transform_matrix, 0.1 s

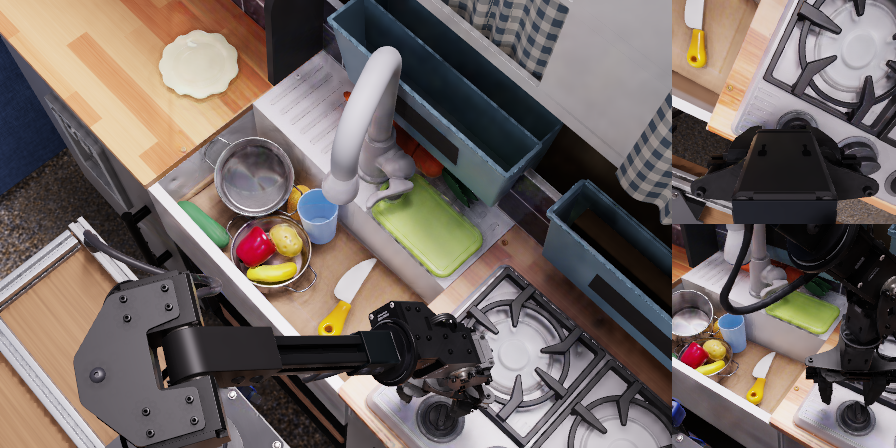R 212 -108 46, 1 0 -100, 48 -88 1, 39. Camera 26 -168 844, 28 29 -92, 73 -69 0
matrix: 0.880 0.476 0.007 0.212 0.476 -0.880 -0.004 -0.108 0.004 0.007 -1.000 0.046; gripper: 0.039

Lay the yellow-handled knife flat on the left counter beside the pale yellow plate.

matrix: 0.873 0.488 -0.005 0.208 0.488 -0.873 -0.008 -0.071 -0.008 0.004 -1.000 0.042; gripper: 0.040
